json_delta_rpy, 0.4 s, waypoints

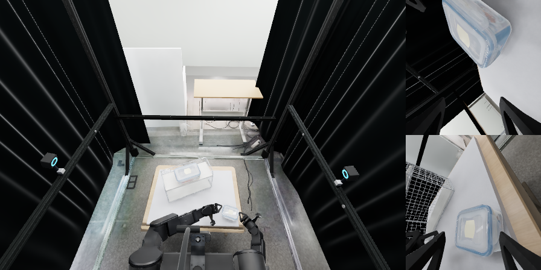R 379 -323 106, 83 36 -43, -16 -59 -79, 64. L 438 -144 112, 43 -77 -47, 18 59 -79, 66. Camera -80 -1 1412, 71 -1 -71, 0 -100 2

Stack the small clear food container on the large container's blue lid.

{"right": {"position": {"x": 16.4, "y": -1.5, "z": -53.5}, "rotation": {"roll": 0.2, "pitch": 0.5, "yaw": -3.5}}, "left": {"position": {"x": 13.2, "y": -13.9, "z": -64.9}, "rotation": {"roll": 0.0, "pitch": 0.7, "yaw": -2.2}}}
